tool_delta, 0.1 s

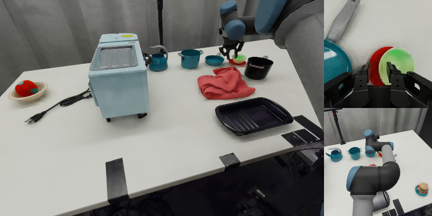R 407 371 935, 36 90 23, 93 -35 -10, 30. Camera 416, -2 63 78, 100 4 0

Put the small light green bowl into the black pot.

R501500499500500500497
